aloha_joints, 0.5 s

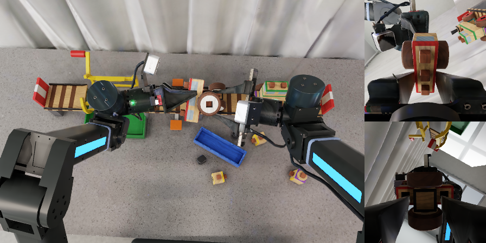R joints 3 105 52 26 -69 -56, 389 -66 285, 26 95 -17, -86 15 -49, 45. L joints -14 126 62 75 70 -68, 409 -16 295, 11 -99 7, 51 0 -86, 31. Camera 150 3 845, 33 1 -94, -1 -100 -1
[-0.237, 2.194, 1.075, 1.304, 1.219, -1.195, 0.37, 0.050, 1.830, 0.903, 0.448, -1.212, -0.976, 0.54]

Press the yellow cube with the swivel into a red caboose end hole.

[-0.239, 2.194, 1.075, 1.304, 1.216, -1.198, 0.00, -0.035, 1.790, 0.903, 0.264, -1.281, -1.124, 0.55]
